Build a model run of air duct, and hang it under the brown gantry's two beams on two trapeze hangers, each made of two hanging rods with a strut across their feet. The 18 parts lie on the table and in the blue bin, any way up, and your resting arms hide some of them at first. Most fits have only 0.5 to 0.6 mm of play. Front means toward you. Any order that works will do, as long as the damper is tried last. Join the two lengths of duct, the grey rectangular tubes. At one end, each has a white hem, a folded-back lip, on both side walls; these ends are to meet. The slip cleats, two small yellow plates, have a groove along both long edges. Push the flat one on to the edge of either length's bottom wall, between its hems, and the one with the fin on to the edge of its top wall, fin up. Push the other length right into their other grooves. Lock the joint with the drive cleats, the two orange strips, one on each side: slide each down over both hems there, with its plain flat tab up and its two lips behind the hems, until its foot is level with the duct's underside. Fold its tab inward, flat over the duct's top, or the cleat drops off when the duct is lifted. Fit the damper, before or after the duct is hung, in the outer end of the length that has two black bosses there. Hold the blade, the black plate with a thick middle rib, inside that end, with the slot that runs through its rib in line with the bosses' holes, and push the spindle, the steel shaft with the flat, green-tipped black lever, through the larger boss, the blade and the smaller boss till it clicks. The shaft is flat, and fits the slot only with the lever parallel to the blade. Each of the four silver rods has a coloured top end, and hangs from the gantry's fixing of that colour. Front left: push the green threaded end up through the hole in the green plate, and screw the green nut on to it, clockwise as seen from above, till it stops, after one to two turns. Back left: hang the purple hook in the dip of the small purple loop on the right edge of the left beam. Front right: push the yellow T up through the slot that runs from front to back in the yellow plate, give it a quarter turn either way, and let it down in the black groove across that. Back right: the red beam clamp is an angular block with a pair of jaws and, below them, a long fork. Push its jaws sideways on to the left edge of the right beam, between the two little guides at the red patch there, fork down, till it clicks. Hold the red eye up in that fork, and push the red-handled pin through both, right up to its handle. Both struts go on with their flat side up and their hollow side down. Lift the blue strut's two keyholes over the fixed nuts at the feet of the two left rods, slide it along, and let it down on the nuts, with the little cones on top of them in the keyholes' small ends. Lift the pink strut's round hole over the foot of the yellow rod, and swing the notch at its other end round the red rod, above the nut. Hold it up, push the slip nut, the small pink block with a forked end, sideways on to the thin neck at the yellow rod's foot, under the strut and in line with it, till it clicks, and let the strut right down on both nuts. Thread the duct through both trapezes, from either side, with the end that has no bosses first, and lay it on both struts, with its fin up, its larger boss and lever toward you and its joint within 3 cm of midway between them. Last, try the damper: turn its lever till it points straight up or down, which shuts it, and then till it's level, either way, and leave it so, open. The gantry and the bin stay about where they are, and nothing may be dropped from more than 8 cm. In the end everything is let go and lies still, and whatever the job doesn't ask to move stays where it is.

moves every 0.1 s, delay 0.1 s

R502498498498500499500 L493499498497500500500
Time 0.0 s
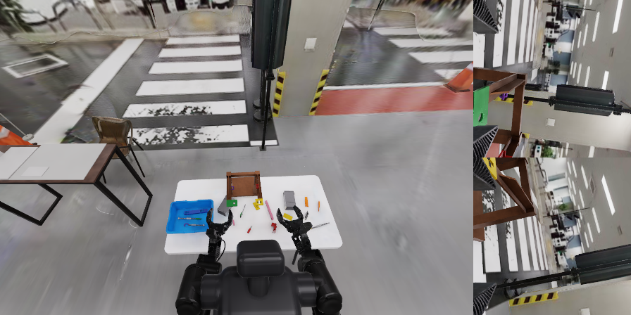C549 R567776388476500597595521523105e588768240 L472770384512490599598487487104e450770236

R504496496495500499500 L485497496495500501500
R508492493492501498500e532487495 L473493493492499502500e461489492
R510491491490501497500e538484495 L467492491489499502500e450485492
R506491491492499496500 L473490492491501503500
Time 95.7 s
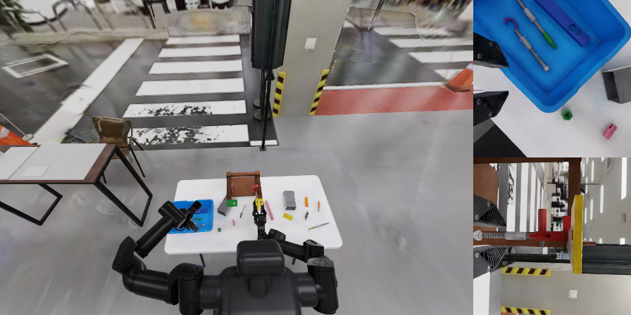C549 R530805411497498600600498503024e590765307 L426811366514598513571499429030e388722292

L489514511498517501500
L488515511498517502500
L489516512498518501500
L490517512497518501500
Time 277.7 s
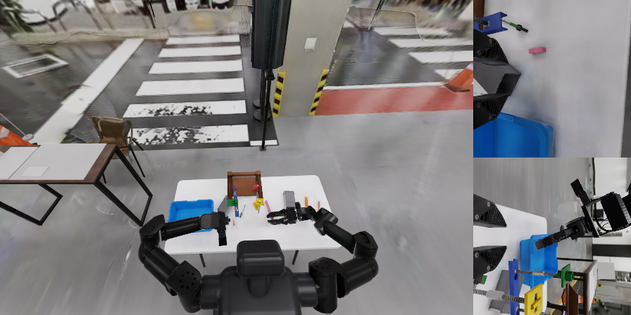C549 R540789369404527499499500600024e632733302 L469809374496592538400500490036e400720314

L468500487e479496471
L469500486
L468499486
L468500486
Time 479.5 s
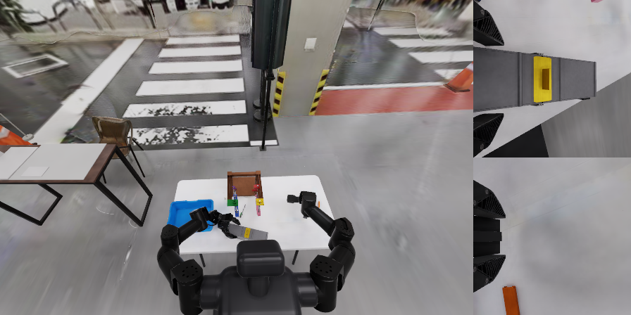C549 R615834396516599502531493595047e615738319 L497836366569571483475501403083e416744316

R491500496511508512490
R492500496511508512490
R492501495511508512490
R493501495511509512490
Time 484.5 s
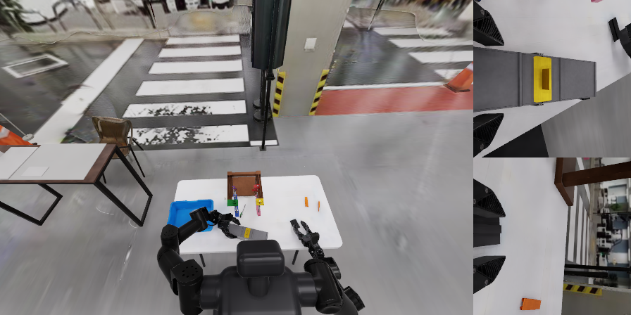C549 R600838383476529592597501525040e610765262 L497836366569571483475501403083e416744316

R532493514493510500488
R528494514494509500500
R529495515494510500500
R531494517493510500500
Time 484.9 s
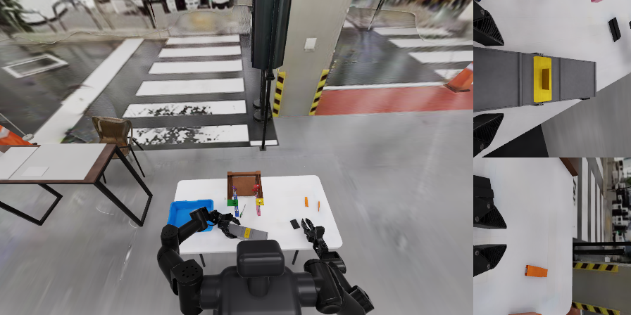C549 R613836388489539591599503511020e616761261 L497836366569571483475501403083e416744316

R530493517493510500500
R531493518494510499500
R531495517493510500500
R531494517494510500500
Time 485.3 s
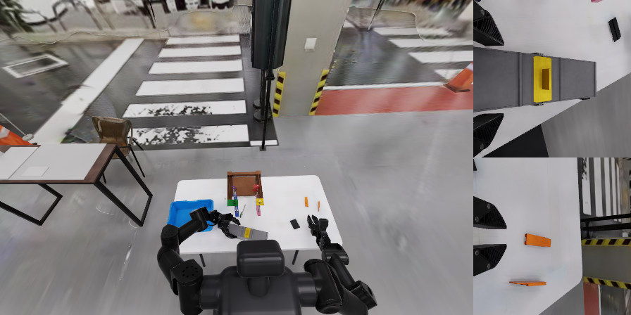C549 R625836393503549587600503495020e619759265 L497836366569571483475501403083e416744316

R527492516495509500500
R522495513495507500500
R520496511496506499500
R516497508497505500500
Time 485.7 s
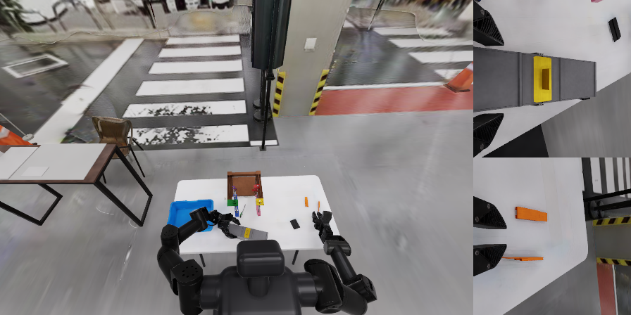C549 R635834399513556582599502483020e621758271 L497836366569571483475501403083e416744316

R512498506498504500500
R510498504498503500500
R508499504
R509499503498502500500
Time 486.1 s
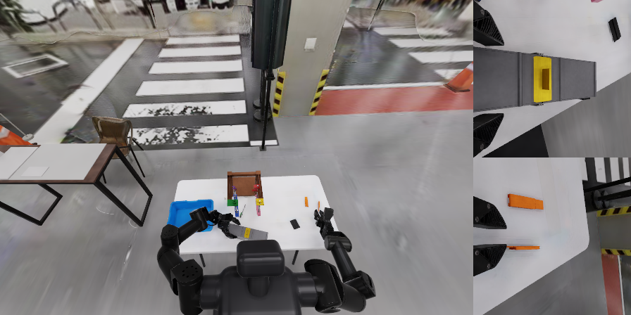C549 R639834401517559579598501479020e621757274 L497836366569571483475501403083e416744316

R509499503498503500500
R508498504499503500500e497502505
R508498504499502500500
R504500502
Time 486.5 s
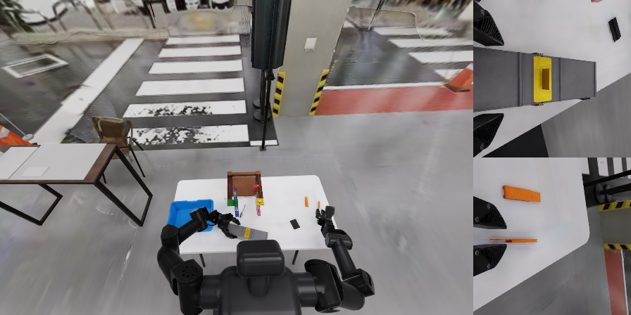C549 R642834402519560577597500475020e621757276 L497836366569571483475501403083e416744316

R502499501
hold
hold
R501502501
R501504502
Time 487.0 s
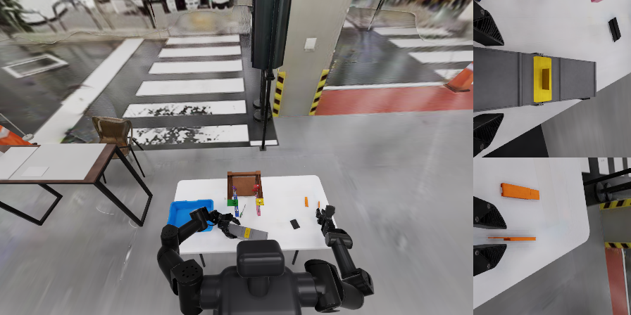C549 R643834403520561577597500475020e620758277 L497836366569571483475501403083e416744316

R501508504
R501511506
R502513507
R502511507
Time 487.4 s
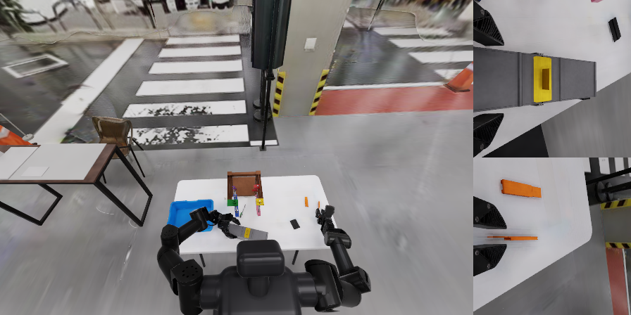C549 R644837405520561577597500475020e619759280 L497836366569571483475501403083e416744316

R501508504
R501506504
R501506504
R501506504
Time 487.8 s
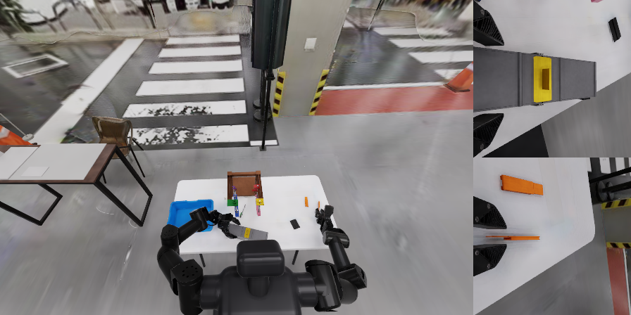C549 R644841407520561577597500475020e616760284 L497836366569571483475501403083e416744316

R500506503
R500506503
R500505503
R500503502499500500480
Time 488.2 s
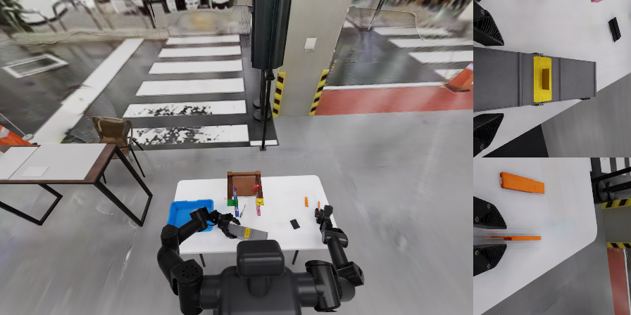C549 R645843408520561577597500475020e615760286 L497836366569571483475501403083e416744316

R500501501499500500480
R500500501500500500487
hold
hold
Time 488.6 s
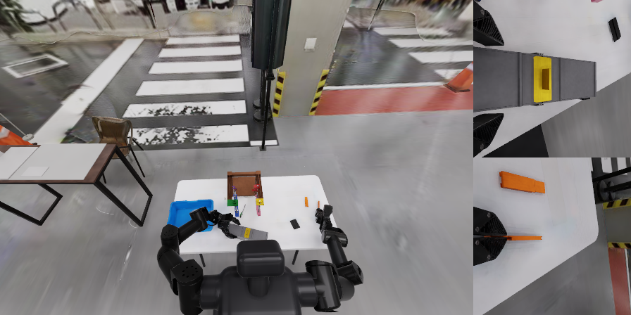C549 R645843408520561577597500475002e615760287 L497836366569571483475501403083e416744316

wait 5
R500495500 L495495502499497500500
R500491500 L491489503499495499500
R500483499 L482477507498490499500
R499477499 L477469509496486498500
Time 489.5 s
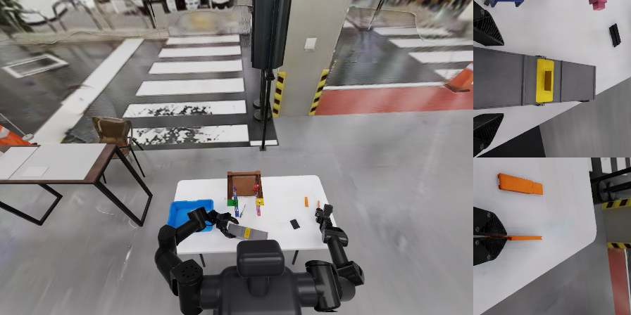C549 R644841408520561577597500475002e616760286 L494834367570570486481499402083e412742314

R492478497501496500499 L476467510497486498460
R485481495501493500499 L479470508497487498460
R483488493500494500499 L482473507497489499460
R476489492501491500499 L481473508498489499463
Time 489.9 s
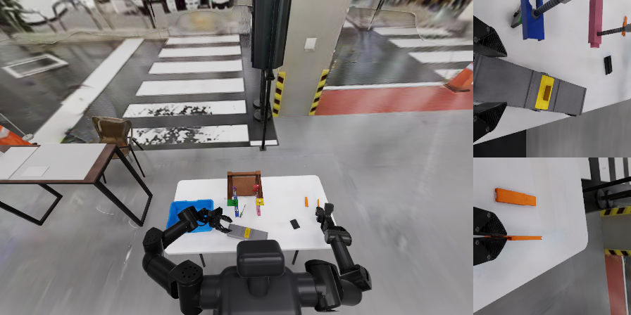C549 R640833407515561578598500481002e621757280 L482821371573568498503493400045e400734307

R469490489502488501499 L481472508498488499475
R469492488501488501499 L481475507498488499485
R469493488501488501499 L483475506498489499495
R467491489502487501499 L482475506498488500500
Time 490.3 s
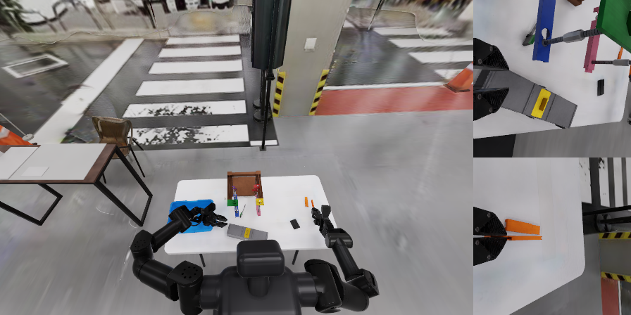C549 R629829403502559581600502496002e624755274 L475812374574567507519490402021e394728301

R468493488502488500499 L483475507498488500500
R467493488501488500499 L485477505498489500500
R465493487501487501499 L484478505499488500500
R467492488502487501499 L485479504499488500500
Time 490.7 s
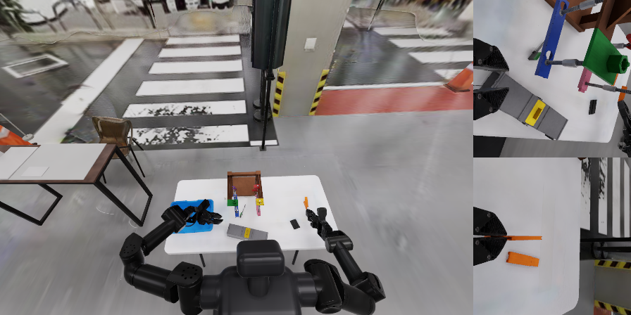C549 R616826399487557581599503514001e627751270 L468803376571568518536486408021e389721295

R467493488501488500499 L487481502500489500500
R465493487501487500499 L489482502500488500500
R466492488502487501499 L490484501500488500500
R468493488501488501499e502497495 L493487499501489501500
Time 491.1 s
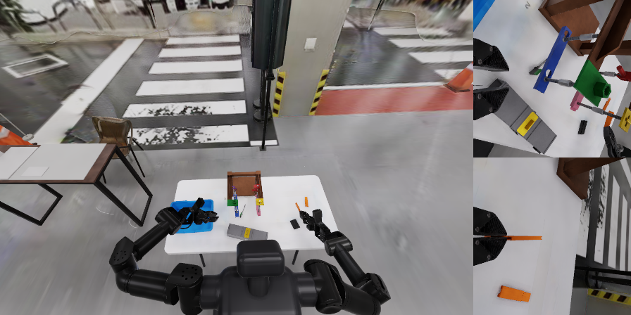C549 R601822393470554578594503533001e629748268 L461795377566568531554486417021e385715288

R466493488501487501499 L495490497502488501500
R467491489502488501499 L497492495502489500500
R468492488502488500499 L501496492503490499500
R465492487502487500499 L504500490504489500500
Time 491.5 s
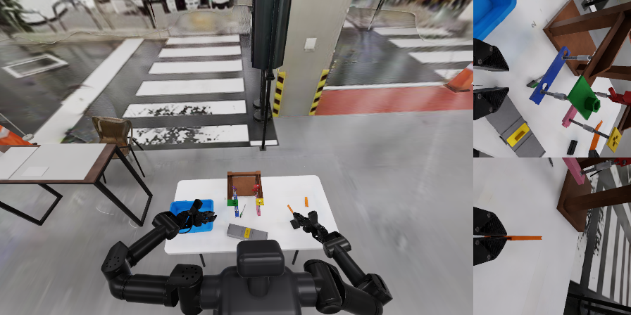C549 R589820389458553574588503548001e630747267 L459791377560567544566489426021e383711282

R467492489501487501499 L506504487503489500500
R466492489501487501499 L511508485504490499500
R466490490502487501499 L514512484505490498500
R466491489502488501499 L516515481505491498500
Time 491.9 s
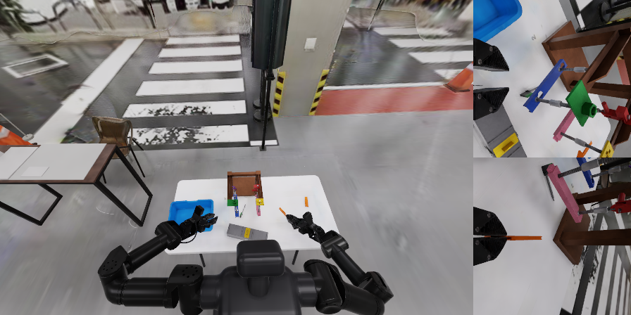C549 R576817384445551566578503563001e631746268 L461792374551563558578494438021e383710278

R468492489502488501499 L519518480505493498500
R465490488502487501499 L523521478506494498500
R467491490502488501499 L523522478506494498500
R467490490502487501499 L521519481504498498500
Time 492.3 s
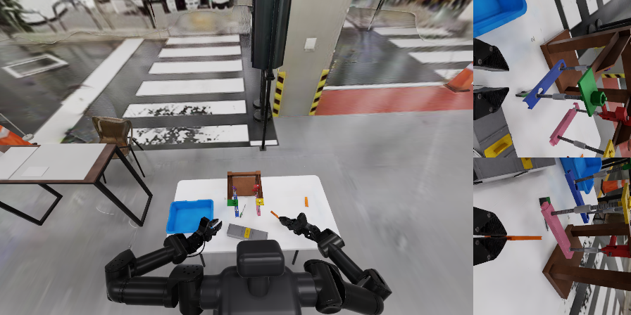C549 R561814379432549555564502577001e631747270 L469800367544555571585500448021e384716278

R466490489502487501499 L520516485503502499500
R467490490502488501499 L515514490503502500500
R466490489502488501499 L513508494501506500500
R465490489502487501499 L511502497500510501500e500503498
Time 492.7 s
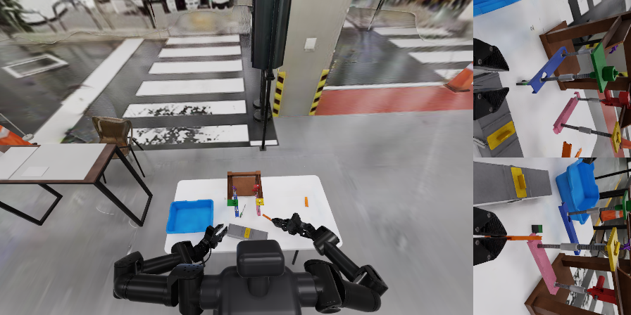C549 R548810374423547543549500587001e629748274 L476805362548552571582501443021e385722280

R466491489502487501499 L508498502501510502500e500500498
R467491490502488501499 L506497503500511503500
R466490489502488501499 L506497502500512503500
R466490489502488501499 L505494506501511503500
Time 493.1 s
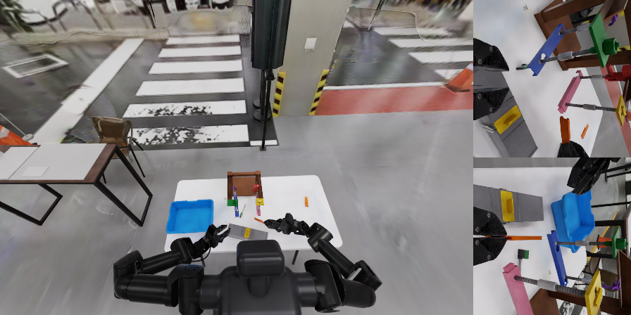C549 R534807369416545529532499595001e627751278 L480803362558553561571503430021e385721281

R466491489502487501499 L506496504500512503500
R466491489502487501499 L508494505500514503500
R474493492501490501499 L507495505500511502500
R481495494501493500499 L508494506501512502500
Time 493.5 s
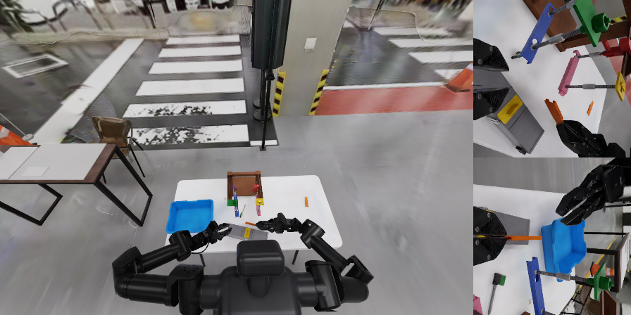C549 R522804364411543515515497599001e623754283 L483802363566556550558504419021e385721283

R484496495501494500499 L510494503500516503500
R489497497500496500499e493506503 L511492506500518503500
R496499500 L511492507500518503500
L511493507500517504500
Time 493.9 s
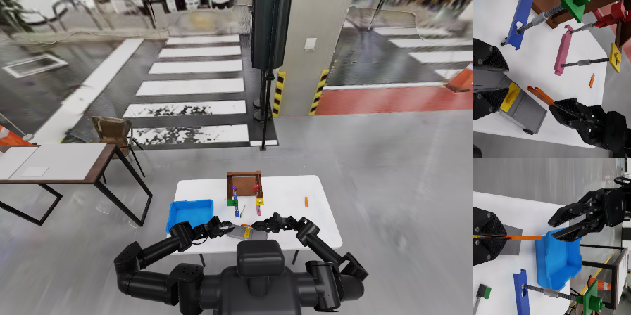C549 R517803363410543510509496599001e620756286 L487800362574559533538505408021e387722287

L511493507500517504500
L511492507500517503500
L509494507501515502500
L506495506501510502500
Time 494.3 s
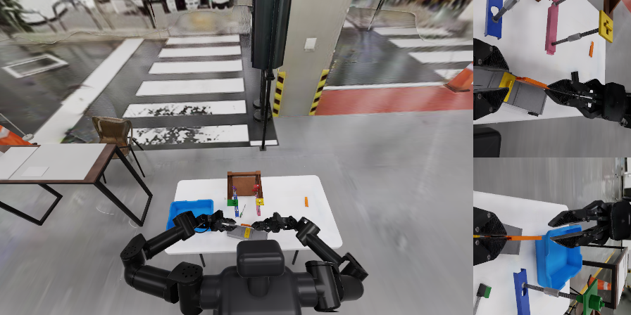C549 R517803363411543510510496599001e620756286 L492798363577563513513505401021e390724295

L506496504500508502500
L506497503500509502500e509509511
L506497503500510502500e510509512
L504498503500506501500
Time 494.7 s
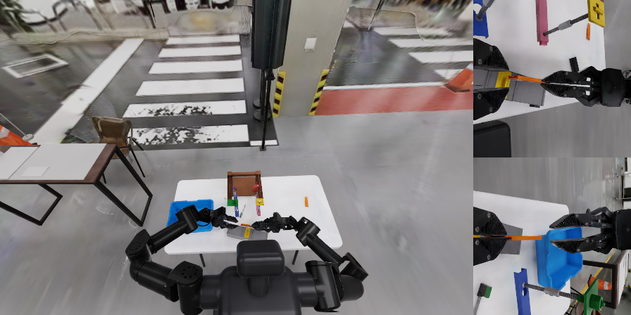C549 R518803363411543510510496599001e620756286 L494796364576565502498505400021e393726300

L504498504500505500500
L504498502500506501500
L503499502500503501500
L501500502
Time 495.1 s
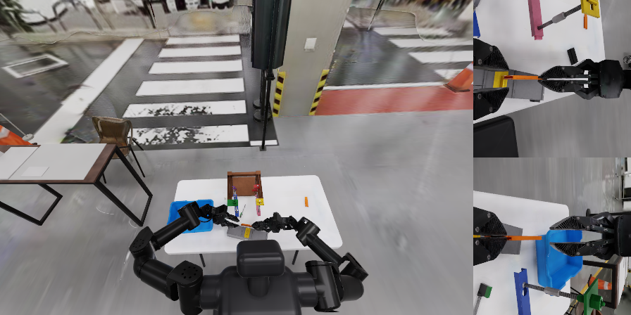C549 R518803363411544510510496599001e620756286 L496795365575566496490504401021e395728304

hold
hold
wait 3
L503502500
L505504500
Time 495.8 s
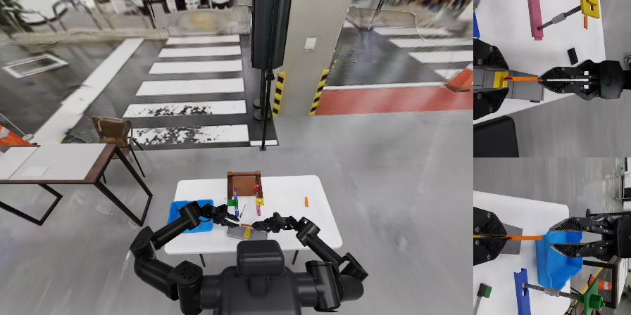C549 R518803363411543510510496599001e620756286 L496795365575566496490504401021e396728305

L509507499
L510510499
L507508499
L505507499
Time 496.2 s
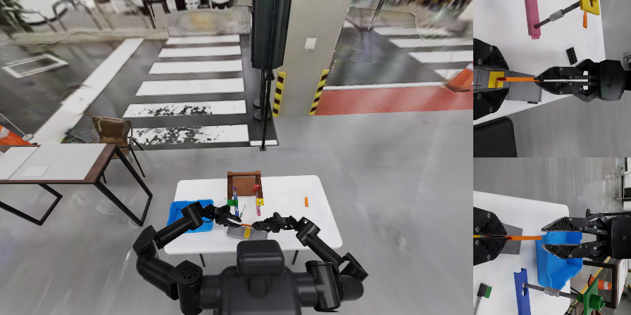C549 R518803363411543510510496599001e620756286 L500798365575566495490504401021e398730306

L505506500
L506507499
L505506500
L503505499
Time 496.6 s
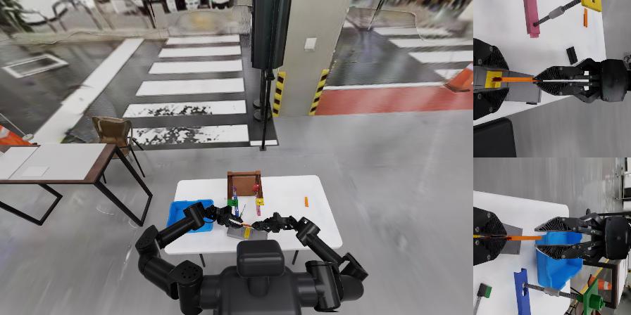C549 R518803363411543510510496599001e620756286 L502800365575566496490504401021e399731307

L503504499
L504505500
L503504500
L501503499500500500479
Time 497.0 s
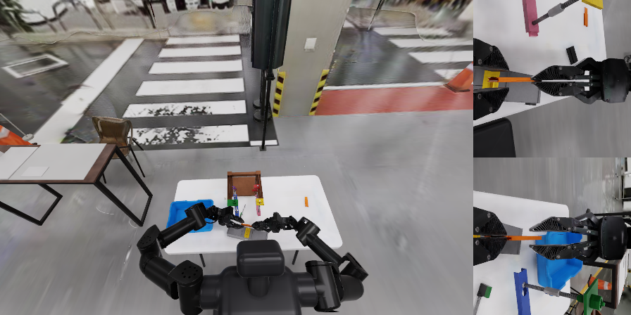C549 R518803363411543510510496599001e620756286 L503801365575566495490504401021e400732308

L499502500500500500479
L500501500500500500487
L499501500500500500495
L499501500500500500494
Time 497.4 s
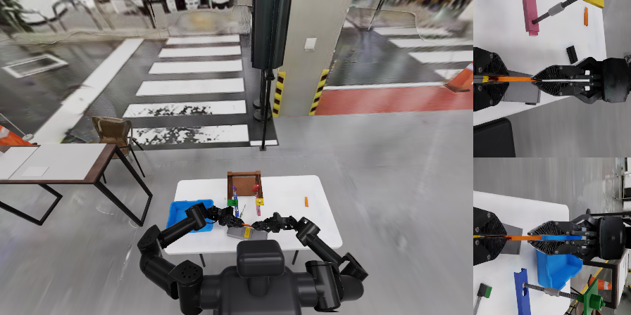C549 R518803363411544510510496599001e620756286 L504802365575566495490504401006e400732308

L500501500500500500494
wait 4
R500499500500500501514
R500499500500500501512
R500500500500500500510
hold
hold
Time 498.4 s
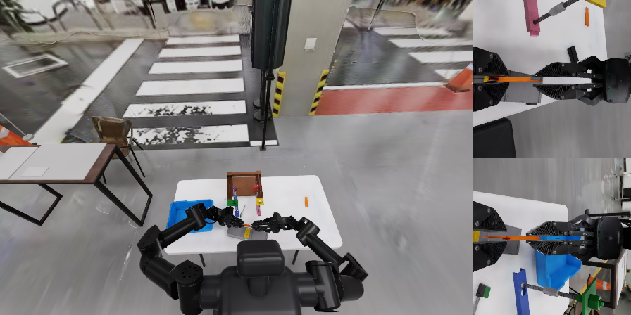C549 R518803363410543510510496599012e620756285 L503802365575566495490504401006e400732308

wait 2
R504498500
R508496499
R516492497
R521490496
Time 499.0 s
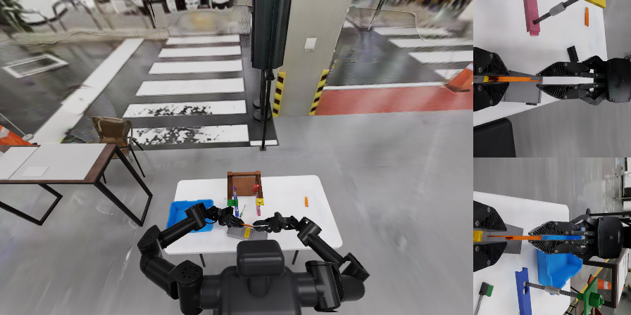C549 R521801362410543510510496599013e623754284 L503802365575566495490504401006e400732308

R528490492
R531490488
R523494490
R519495490
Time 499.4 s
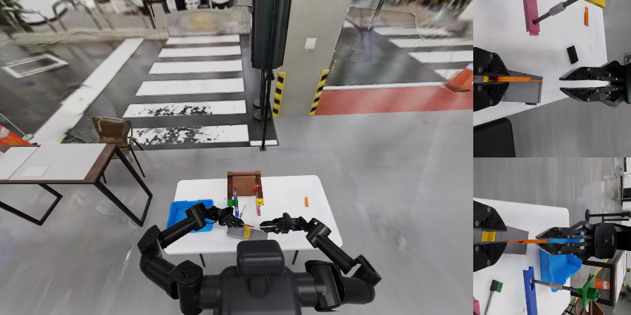C549 R532798359411544511510496599013e629748280 L503802365575566495490504401006e400732308

R517495488
R518497490
R514498492
R511498493
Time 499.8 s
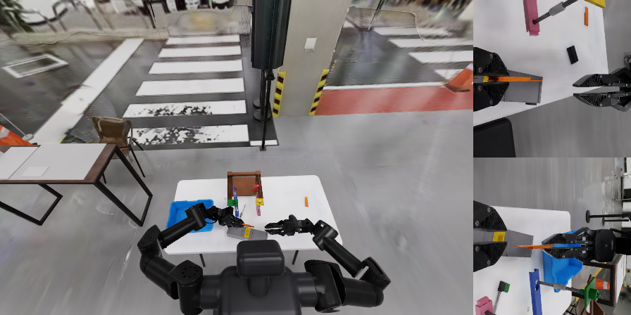C549 R538797356410543510510496599013e633742277 L503802365575566495490504401006e400732308

R507498495
R506498496
R506497497
R506498496
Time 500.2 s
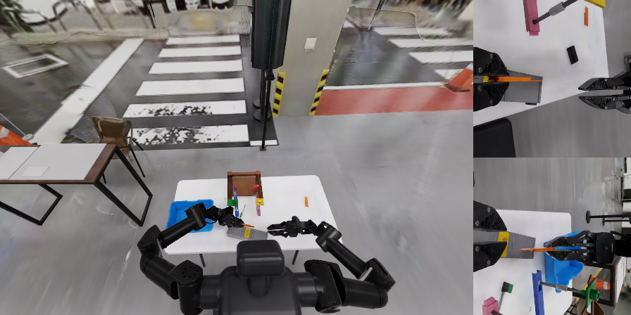C549 R541796354411543510510496599013e635739276 L503802365575566495490504401006e400732308

R506498496
R506498496
R504498498
hold
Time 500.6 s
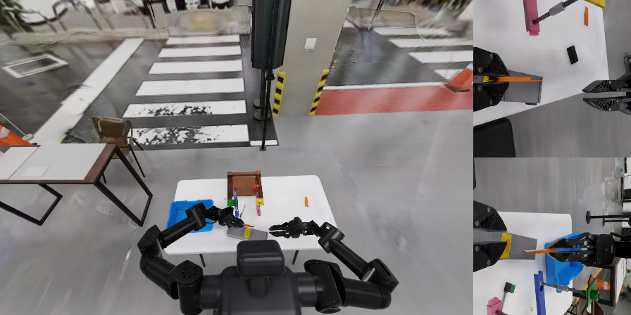C549 R543796353411544510510496599013e637737275 L503802365575566495490504401006e400732308

hold
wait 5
L500500500503500499495
L500500500505499498495
L498503499509497497495
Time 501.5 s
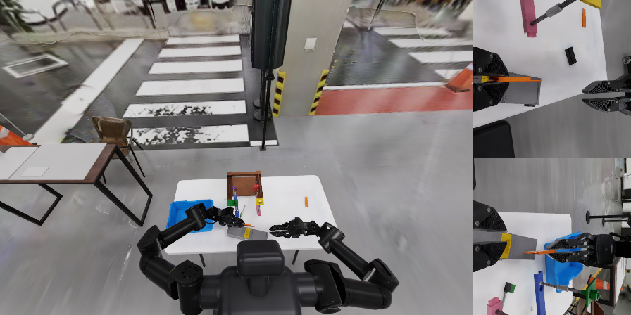C549 R543795352410543510510496599013e637737275 L504801365576565498491508401006e399733306

L498504499513496495495
L499504496514495494495
L499505495515495494494
L499505495516495494494
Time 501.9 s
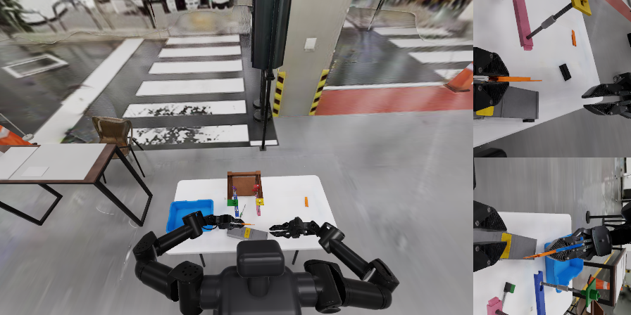C549 R543795352410543510510496599013e637737275 L504802366580557518500530405006e395733299

L499506495515495494494
L499505495515495494494
L499505496515495495494
L497507496515495495494
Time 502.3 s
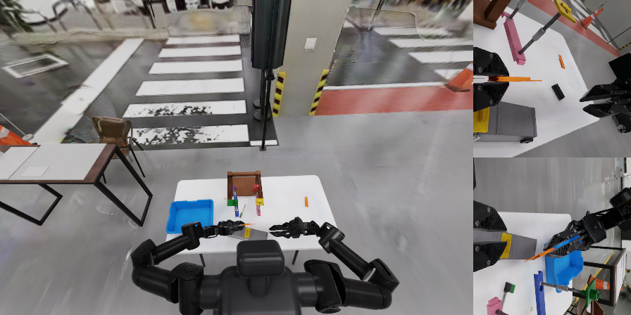C549 R543795352410543510510496599013e637737275 L505802365583544534509550414006e394735294

L497507497515495494494
L497508497515495494494
L499507497515495494494
R499498503498501501523 L499507497515495495495
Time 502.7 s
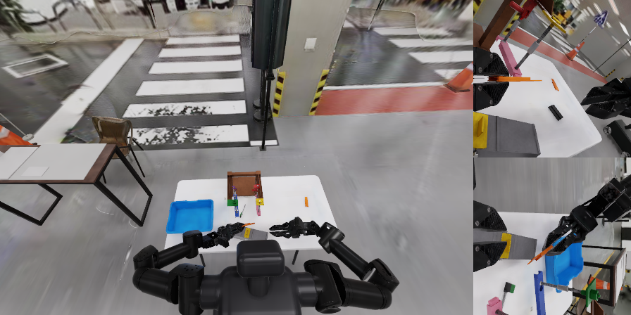C549 R543795352410543510510496599013e637737275 L504803365583524551522570431006e396740290

R499495505496503502523 L499507497516495495494
R496491511493504504518 L499507497516495494495e512522492
R494487515490505505507 L498508497515495494494e515523492
R488487520487505506500 L497507499515494494494
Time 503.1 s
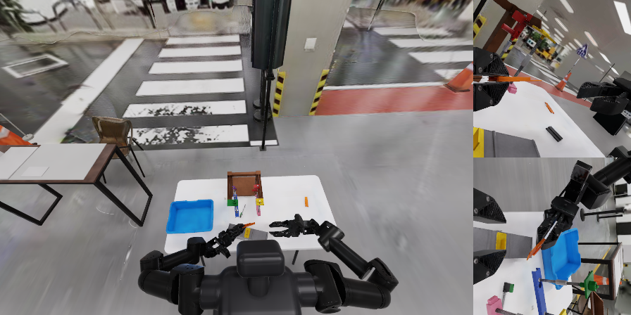C549 R542792356409540511515507599035e635739277 L505803364580503560533581452006e401748289

R484488522486504506500 L497506500516494495495
R476495522487499505500 L499506499515495495495
R471501521489495504500 L498507499513495496495
R480502514494497502500 L498506499507497498495
